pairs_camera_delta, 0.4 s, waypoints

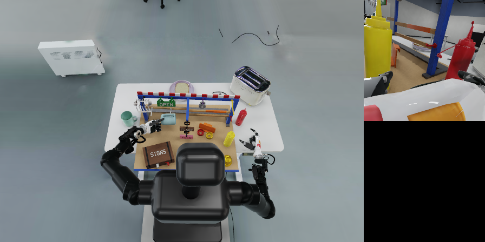R 424 91 1337, -71 -63 32, 70 -69 19, 95, tips -47 91 189, -47 207 191, -51 123 149, -71 125 142, -93 128 136. L -123 -8 1364, 85 -53 -2, 4 3 100, 73, tips -1 118 174, 0 211 181, 17 140 131, 32 150 122, 53 158 115. Camera 1299, 0 -51 -86

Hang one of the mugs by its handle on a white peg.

L: position x=+0 y=-13 z=+8 grip=-46 thumb thumb_x=+0 thumb_y=+0 thumb_z=+0 index index_x=+0 index_y=+0 index_z=+0
